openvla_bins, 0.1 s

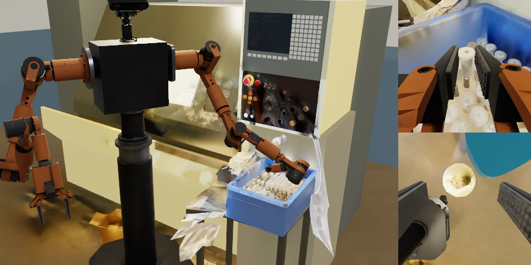R -469 292 1271, 15 98 14, -89 19 -41, 72. L 352 183 1935, -27 15 95, 95 -12 29, 18. Base. Camera 992, 0 -94 -34

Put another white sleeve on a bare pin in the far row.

128 128 128 128 128 128 254 128 129 128 128 128 128 48 128 128 128
